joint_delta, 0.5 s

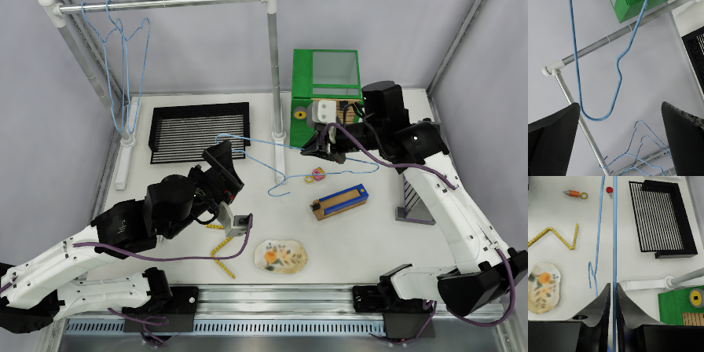R joints 24 73 86 -49 -49 -44, 253 -75 352, 17 91 -38, 97 -8 23, 4. L joints -65 50 63 -35 -27 96, 216 102 374, 75 -57 -33, -8 41 -91, 86. Camera -174 -13 980, 50 4 -87, 0 -100 -4

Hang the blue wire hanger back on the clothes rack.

R500500500500500500496 L501490493543509513501
